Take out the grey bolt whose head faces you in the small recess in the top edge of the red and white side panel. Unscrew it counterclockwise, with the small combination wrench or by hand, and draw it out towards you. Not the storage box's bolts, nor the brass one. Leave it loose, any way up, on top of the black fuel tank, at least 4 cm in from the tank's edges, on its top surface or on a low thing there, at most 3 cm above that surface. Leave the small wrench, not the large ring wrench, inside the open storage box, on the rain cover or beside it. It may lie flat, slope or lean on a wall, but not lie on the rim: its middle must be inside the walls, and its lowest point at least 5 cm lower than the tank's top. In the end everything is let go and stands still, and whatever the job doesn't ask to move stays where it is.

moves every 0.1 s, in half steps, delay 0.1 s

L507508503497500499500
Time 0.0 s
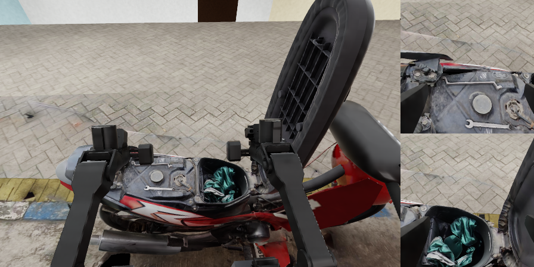C547 R544638365493564577600502508087 L442639358497563577600499505087

L524532513491500496500
L550566526483500491500
L576598530475500489500
L600622524469500491500
L620644510464500494500
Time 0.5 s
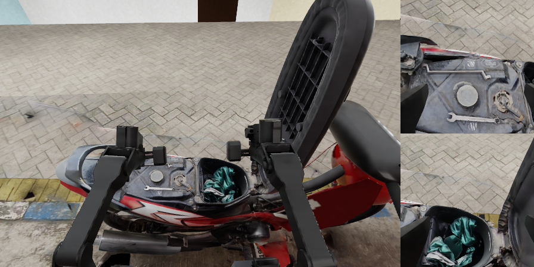C547 R545638365493564577600502508087 L454654363500573568600494506087

L628656492462498499500
L629664467465498507500
L623662445469498514500
L609652428475498517500
L588638417481500518500
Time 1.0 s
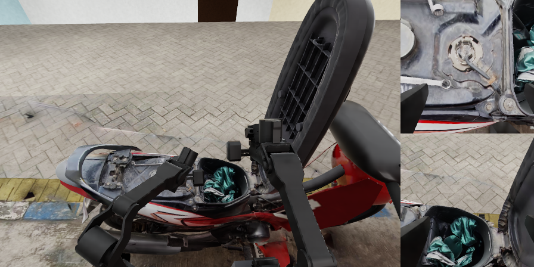C547 R545638365493564577600502508087 L485693356495590543600501508087

L565618417486500520500
L547596426492500518500
L529568443498500515500
L516540465499500510500
L506514487
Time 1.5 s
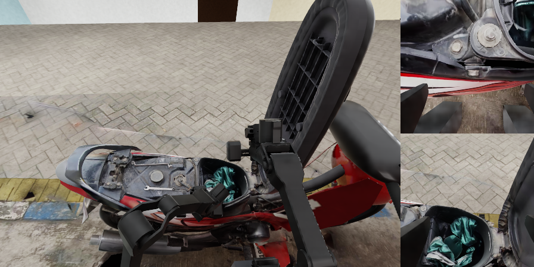C547 R545638365493564577600502508087 L498718338481592536598517507087

hold
hold
hold
hold
L498504504497500502460
L497508507495500503460
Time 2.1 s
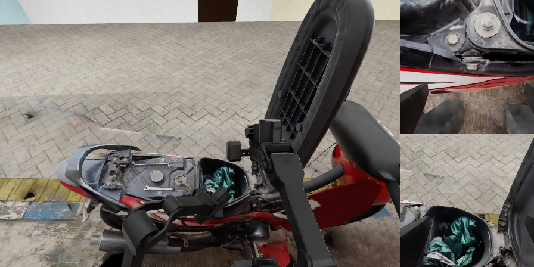C547 R545638365493564577600502508087 L498719337480591535598519507079

L495510508494500506460
L497510507494500506466
L499510505494498506487
L497508507495498503494
L497506507495498503506
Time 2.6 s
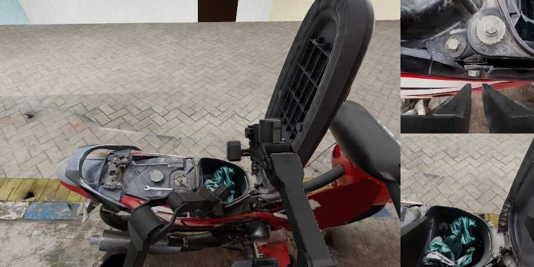C547 R545638365493564577600502508087 L497721339476592531597523507013

L496506505
L498506504496500505500
L498508504496500505500
L499506503
L499506503
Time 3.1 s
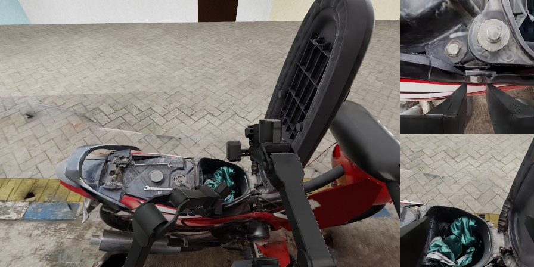C547 R545638365493564577600502508087 L496723340473592527596526507016

L499506505
L499508505
L498508504
L498506504
L498506504
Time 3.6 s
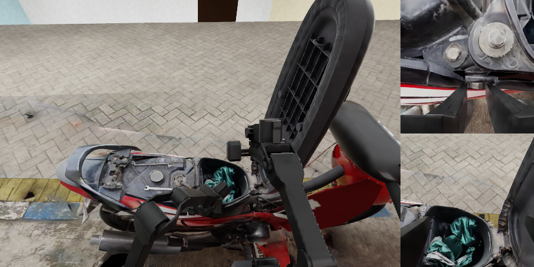C547 R545638365493564577600502508087 L496724341473592527596526507016

L498504501
hold
hold
hold
L500502500498500501484
L500500500500500500484
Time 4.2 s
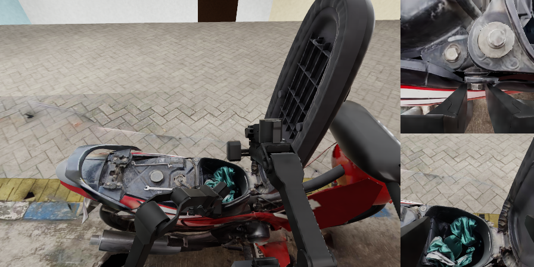C547 R545638365493564577600502508087 L496725341473592527596527507012

L500500500500500500492
L500502500500500500492
L501500502500500500492
L500500500501500486492
L501500502500500469492
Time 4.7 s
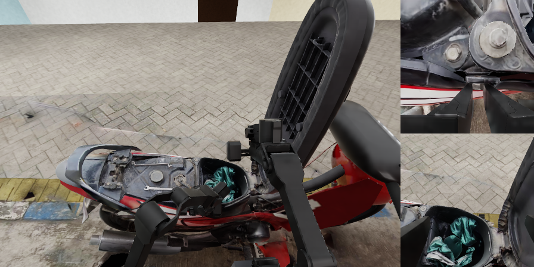C547 R545638365493564577600502508087 L496725341474593527596526507008

L501500502501500462492
L503500501503500461492
L503498501504502463492
L503498501504502463492
L503498501503500461492
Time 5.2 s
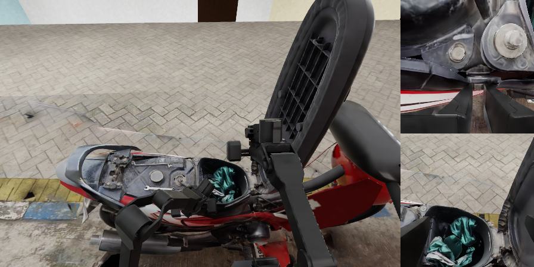C547 R545638365493564577600502508087 L496725341503596528600495507008

L502498499503500461492
L502498499501500478492
L500498500500500493492
L499498503500500500514
L500498500500500500508
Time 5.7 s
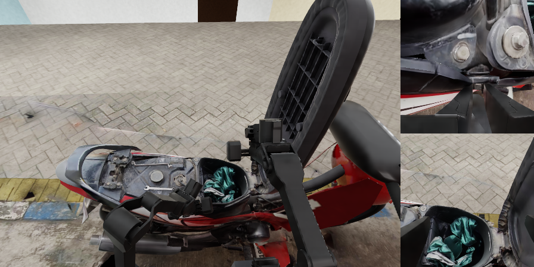C547 R545638365493564577600502508087 L497725341522593530597475507008

L501498502500500500507
L496502500
hold
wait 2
L498500501499500514500
L498500501500500531500
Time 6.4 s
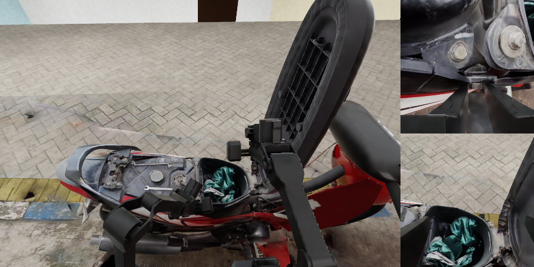C547 R545638365493564577600502508087 L497725341521593529597476507015

L500500500499500538500
L500498500499500538500
L499500498498500536500
L500500500498500536500
L500502500498498536500
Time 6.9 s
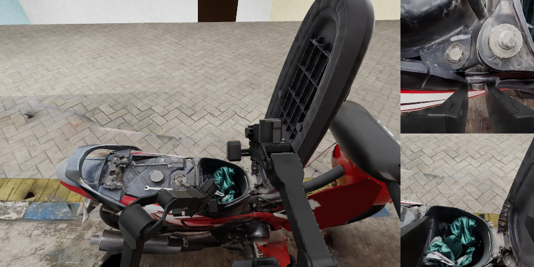C547 R545638365493564577600502508087 L496725341491596528600507506015

L502500499499498538500
L501502497499500522500
L502500499500500507500
hold
hold
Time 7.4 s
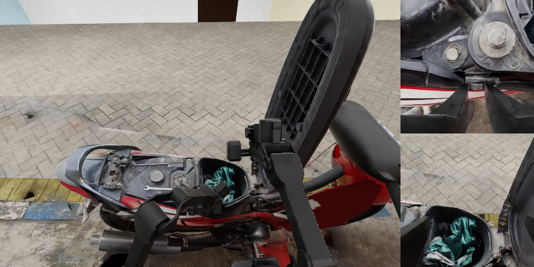C547 R545638365493564577600502508087 L496725341473592527596527506015

hold
hold
L500500500500500500485
L500500500500500500485
L500500500500500500492
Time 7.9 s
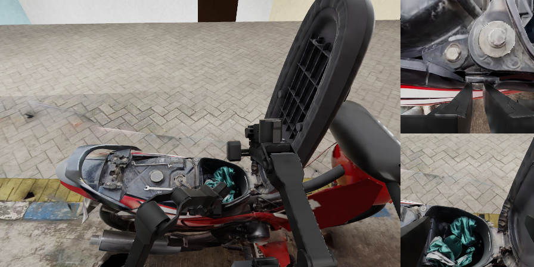C547 R545638365493564577600502508087 L496725341472592527596527506008

L500500500500500500493
L500500500500500500493
L500500500500500484493
L502500499500502469493
L501500502502502464493
L503498501502502464493
L503498501503500461493
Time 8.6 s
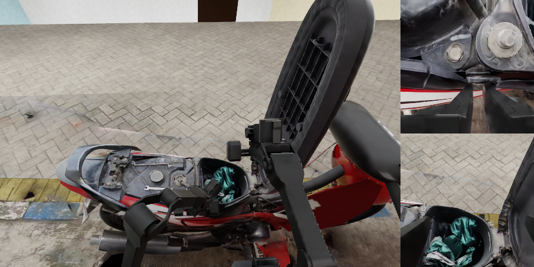C547 R545639365493564577600502508087 L496725341490596528599508506007

L503498501503500461493
L503498501503500461493
L503498501504502463493
L503498501501502478493
L502498499500500493493
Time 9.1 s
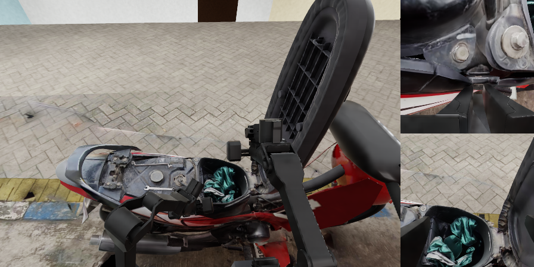C547 R545639365493564577600502508087 L496725341520593529597477507007

L499498503502500499514
L501498502502500499509
L500498500500500500509
hold
hold
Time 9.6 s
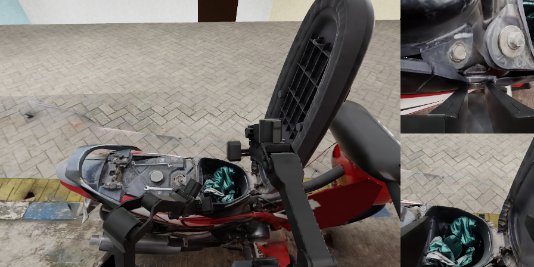C547 R545639365493564577600502508087 L497725341523593529596474506016

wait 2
L501500502499500514500
L500502500498500529500
L501500502499500538500
L500500500497500539500
L500500500496498537500
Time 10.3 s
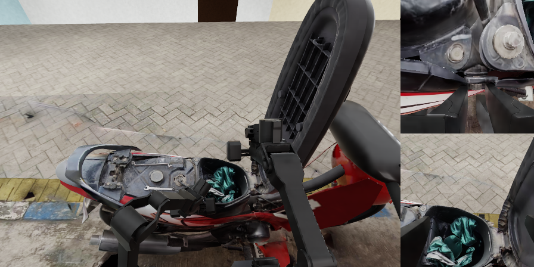C547 R545639365493564577600502508087 L497725341504596528600494506015

L499502498498500536500
L499502498498500536500
L500500500498500536500
L502500499499498522500
L501502497500500507500
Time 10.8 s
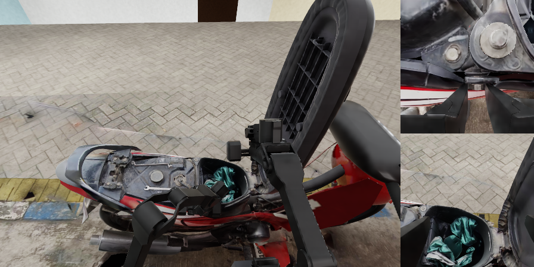C547 R545639365493564577600502508087 L496725341474593527597525506015

hold
hold
hold
hold
L500502500500500500484
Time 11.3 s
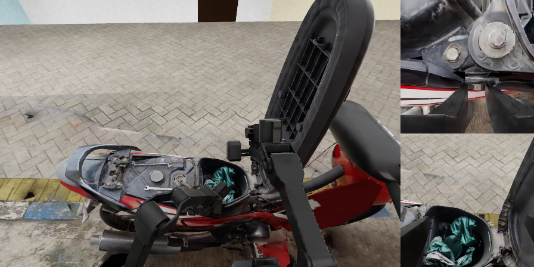C547 R545639365493564577600502508087 L496725341473592527596526507015

L500502500500500500484
L499500498498500501491
L500500500500500500492
L501500502500500500492
L501500502500500484492
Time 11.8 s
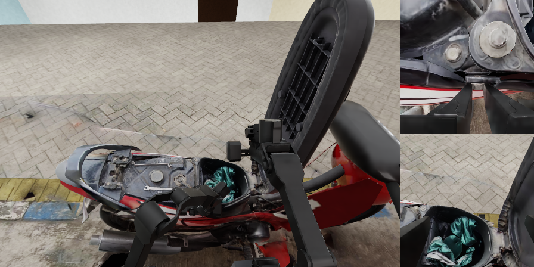C547 R545639365493564577600502508087 L496725341473592527596527506009

L503500501501500467492
L500500500502500460492
L503500501503502461492
L503500501503502461492
L504498500504500460492
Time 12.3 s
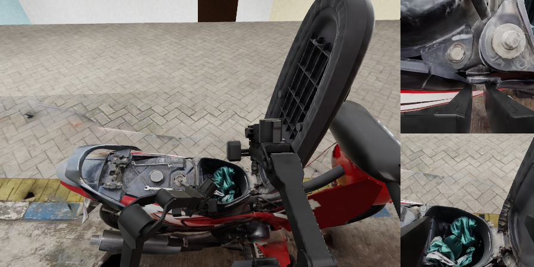C547 R545639365493564577600502508087 L496725341499596528600499507008

L502498496502500476492
L502498492500500493492
L503498493
L501498495
L500498496
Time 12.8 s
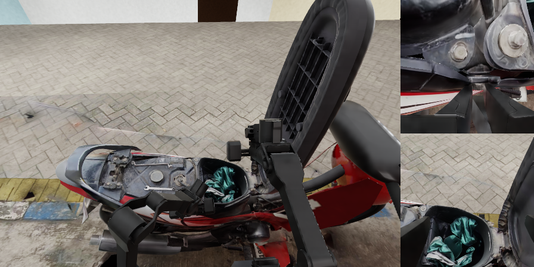C547 R545639365493564577600502508087 L496725341511595530599486507008

L502498496
L502498496
L503498498
L502498496
L502498496
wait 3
L501500502
L500500504
L502498508
L502500503499500498514
L501498502501500497508
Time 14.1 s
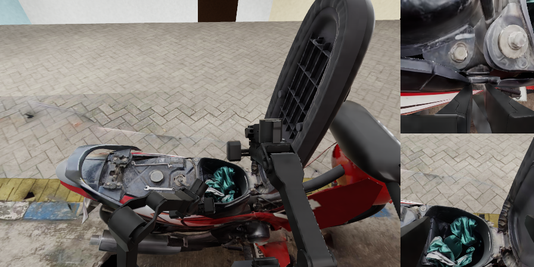C547 R545639365493564577600502508087 L496725341512595529599486507008

L501498502502502499507
hold
hold
hold
hold
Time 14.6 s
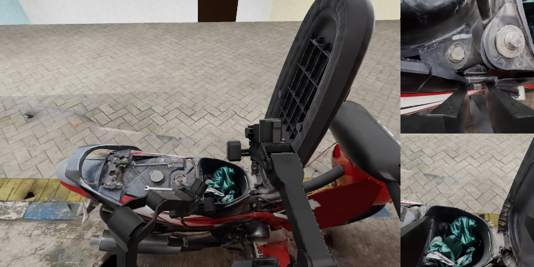C547 R545639365493564577600502507087 L497725341513595529599485506016

L500500500499500517500
L500500500498498532500
L498500501498498540500
L498502501497498539500
L497502499497500539500
L500500500497500539500
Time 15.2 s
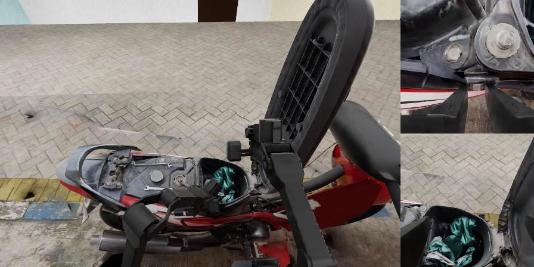C547 R545639365493564577600502507087 L496725341486595527599513506016

L500500500500500523500
L500502500501500509500
hold
hold
hold
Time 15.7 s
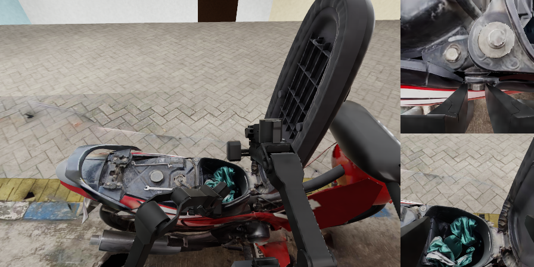C547 R545639365493564577600502507087 L496725341472592527596527507016

hold
L500500500499500498484
L500500500499500498484
L500500500500500500492
L500500500500500500492
L500500500500500500492
L501500502501500483492
L503500501501500467492
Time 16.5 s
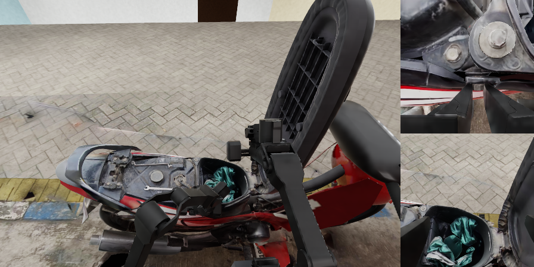C547 R545639365493564577600502507087 L496725341474593527597525507008

L500500500503500461492
L500500500503500461492
L501498502503500461492
L501500502503502461492
L501500497502502476492
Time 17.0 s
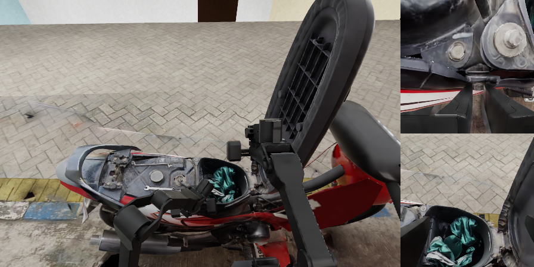C547 R545639365493564577600502507087 L496725341505596528599492507008

L501498495502500492492
L501498495
L500500496
hold
hold
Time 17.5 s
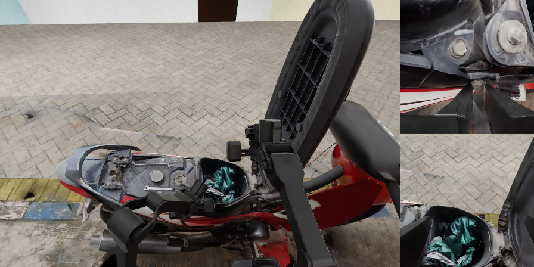C547 R545639365493564577600502507087 L497725340512595530599485507008

hold
L501498490
L501498483
L501498478
L501500478
L500494484
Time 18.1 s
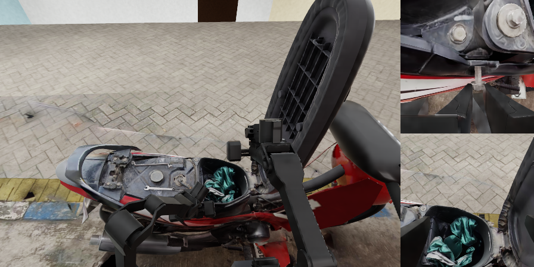C547 R545639365493564577600502507087 L497725337512595529599485507008

L500490488
L499480494499502503493
L496474498499504505493
L496470500500504507493
L497478499
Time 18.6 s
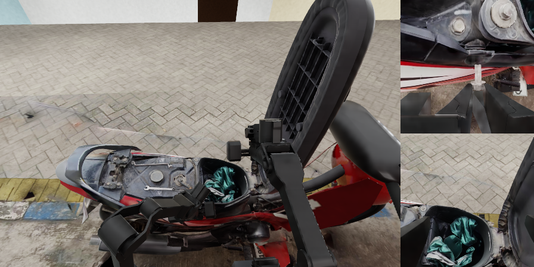C547 R545639365493564577600502507087 L496720335510595529599487505008

L498478501500502504493
L498474501501504506493
L498470501500506507493
L497478499499504505493
L497476499500504504493
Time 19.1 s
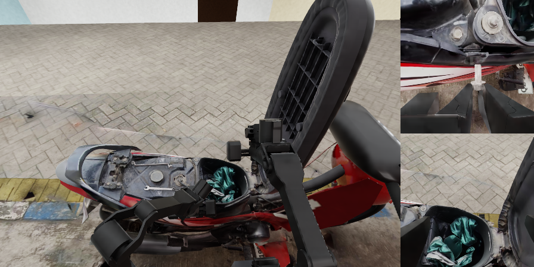C547 R545639365493564577600502507087 L496714335507596529600492502008

L497474499501504506493
L497470499501504506493
L498476501
L498478501499504505493
L497474502500504507493
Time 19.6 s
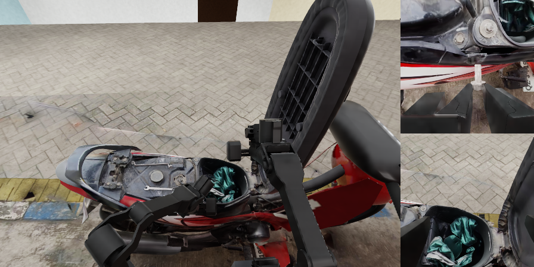C547 R545639365493564577600502507087 L495708335504596529600497499008

L496470500500504507493
L497478499500504504493
L499490498
hold
hold
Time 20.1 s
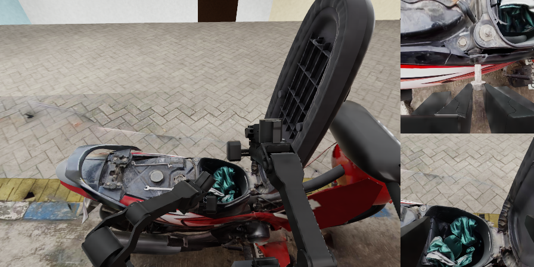C547 R545639365493564577600502507087 L495703335501596528600500496008

hold
L495498508
L482496529498498501493
L461492560498494501493
L441488584498492501493
L416486601498490501493
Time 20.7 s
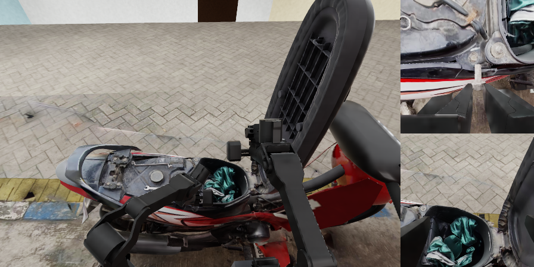C547 R545639365493564577600502507087 L489702343499596528600501499008

L392486608500490500493
L368486606500490500493
L352486599500490500493
L346486585500490500493
L348490565503492501493
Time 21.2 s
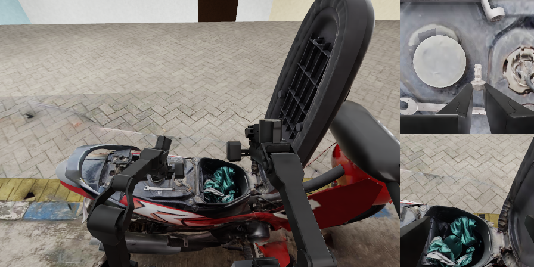C547 R545639365493564577600502507087 L458699369496596527600501509008

L363492544503492501493
L393496527503494501493
L436498514
L475500505
hold
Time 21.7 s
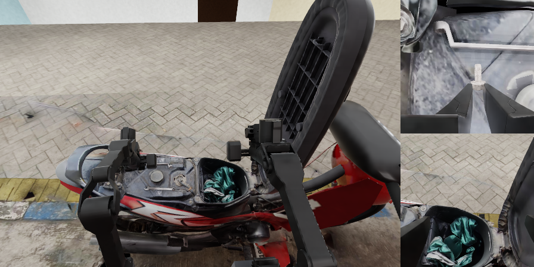C547 R545639365493564577600502507087 L431698377495596529599501514008

hold
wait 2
L500508500
L500512500
L502516499
L500514500
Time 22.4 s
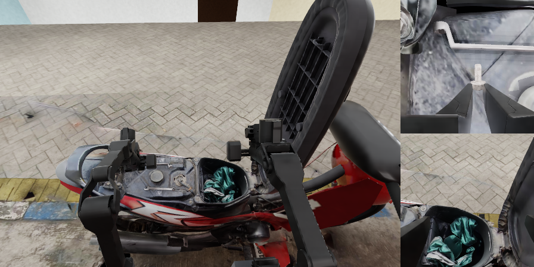C547 R545639365493564577600502507087 L431699377495596529599501513008

L500514500
L500512500
L500510500
L499510498
L499510498
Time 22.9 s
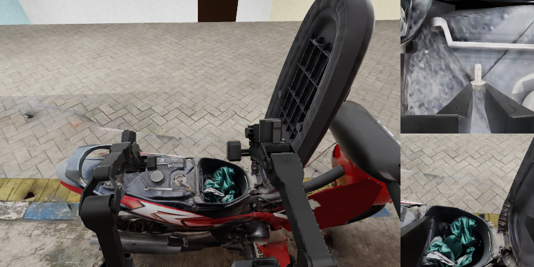C547 R545639365493564577600502507087 L431702377495596529599501513008

L500508500
L500508500
L500510500
L500512500
L500510500
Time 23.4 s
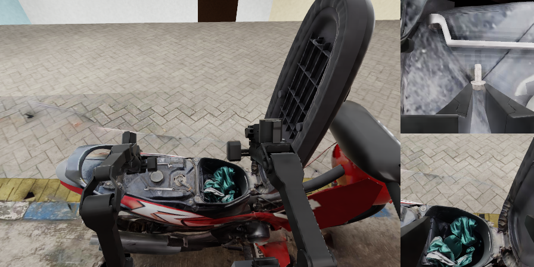C547 R545639365493564577600502507087 L431704377495596529599501513008

L499510498
L500510500
L500506500
hold
hold
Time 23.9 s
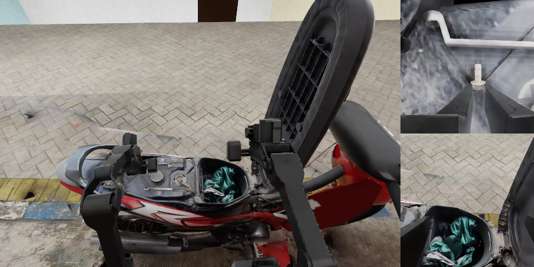C547 R545639365493564577600502507087 L431706377495596528599501513008

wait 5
L500502500498500501517
L500500500500500500517
L500500500500500500515
hold
hold
hold
